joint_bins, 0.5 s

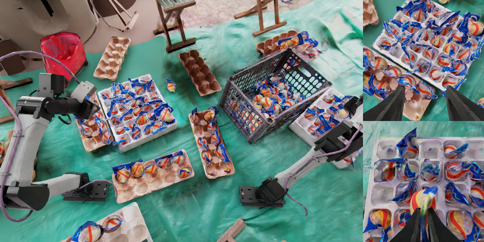R joints -50 133 126 -45 -2 -2, 388 -857 172, 42 -45 -79, -74 -67 0, 8. L joints -2 69 79 -66 16 23, 284 341 292, 52 -30 -80, -50 -87 0, 46. Camera -132 -14 966, 47 -1 -88, 3 -100 2

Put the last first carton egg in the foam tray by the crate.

127 136 134 130 128 129 9 128 128 128 128 128 128 134
